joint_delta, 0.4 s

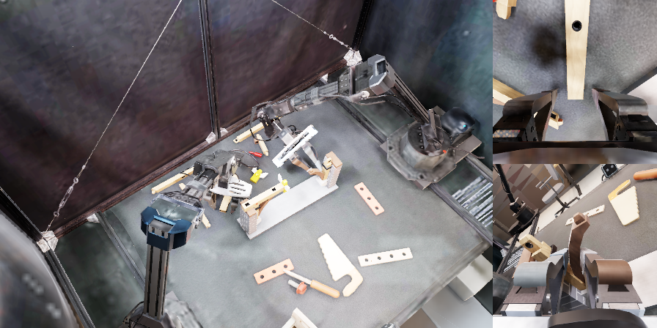R joints -41 41 -6 45 116 75, 116 -128 110, -96 -12 -27, 7 79 -60, 11. L joints 33 27 7 -1 64 -4, 215 130 14, -9 12 -99, -79 -61 0, 44. Camera -285 417 1215, 41 -31 -86, -59 -80 0

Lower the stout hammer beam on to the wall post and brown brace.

R500500500500500500497 L500499501500500500456
